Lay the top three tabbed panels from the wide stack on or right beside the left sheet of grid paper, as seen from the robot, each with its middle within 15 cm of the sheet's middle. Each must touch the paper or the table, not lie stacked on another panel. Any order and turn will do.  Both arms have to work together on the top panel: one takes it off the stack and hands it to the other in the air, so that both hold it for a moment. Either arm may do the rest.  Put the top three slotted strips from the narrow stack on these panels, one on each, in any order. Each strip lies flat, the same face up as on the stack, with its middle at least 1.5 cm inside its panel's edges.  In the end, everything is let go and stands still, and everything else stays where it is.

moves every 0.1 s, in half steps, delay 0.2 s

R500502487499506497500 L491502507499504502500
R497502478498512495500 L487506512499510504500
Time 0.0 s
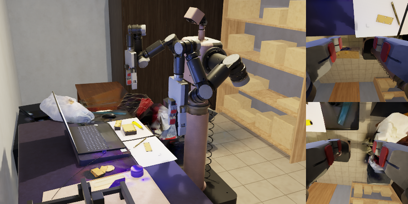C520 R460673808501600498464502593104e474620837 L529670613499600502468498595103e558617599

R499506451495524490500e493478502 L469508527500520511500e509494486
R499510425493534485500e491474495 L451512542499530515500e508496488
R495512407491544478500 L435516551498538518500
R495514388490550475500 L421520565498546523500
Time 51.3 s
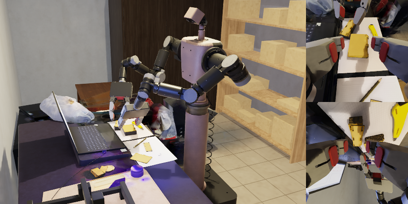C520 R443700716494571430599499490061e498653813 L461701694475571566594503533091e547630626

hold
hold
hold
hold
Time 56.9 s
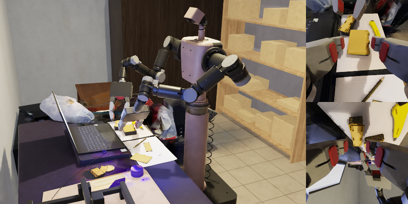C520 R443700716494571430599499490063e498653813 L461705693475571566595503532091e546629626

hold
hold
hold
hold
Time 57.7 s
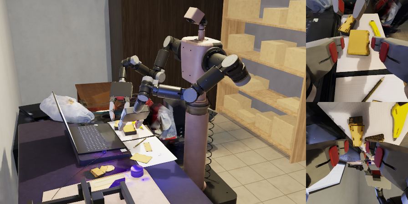C520 R443700716494571430599499490064e498653813 L461705693475571566595503532091e546629626

hold
hold
hold
hold
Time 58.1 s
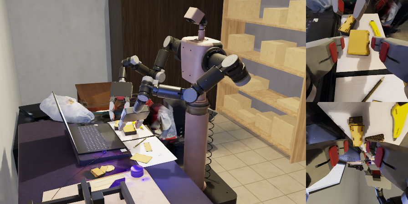C520 R443700716494571430599499490063e498653813 L461705693475571566595503532091e546629626

hold
hold
hold
hold
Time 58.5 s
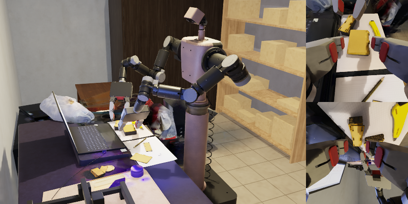C520 R443700716494571430599499490061e498653813 L461705693475571566595503532091e546629626

hold
hold
hold
hold
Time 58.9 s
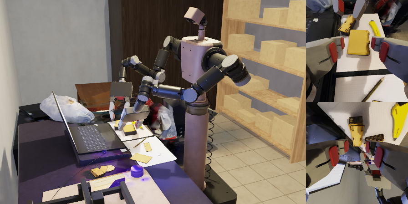C520 R443700716494571430599499490064e498653813 L461705693475571566595503532091e546629626

hold
hold
hold
hold
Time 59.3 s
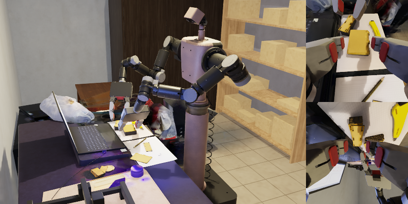C520 R443700716494571430599499490063e498653813 L461705693475571566595503532091e546629626

hold
hold
hold
hold
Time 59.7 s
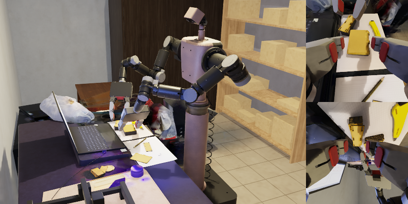C520 R443700716494571430599499490061e498653813 L461705693475571566595503532091e546629626

hold
hold
hold
hold
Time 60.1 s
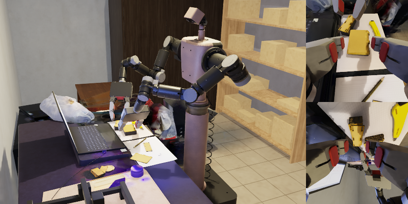C520 R443700716494571430599499490064e498653813 L461705693475571566595503532091e546629626

hold
hold
hold
hold
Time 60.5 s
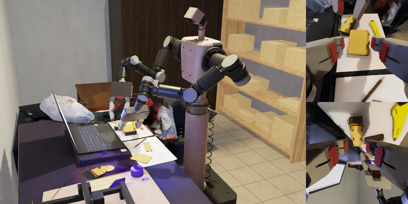C520 R443700716494571430599499490063e498653813 L461705693475571566595503532091e546629626

hold
hold
hold
hold
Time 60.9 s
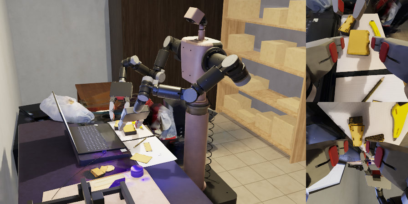C520 R443700716494571430599499490061e498653813 L461705693475571566595503532091e546629626

hold
hold
hold
hold
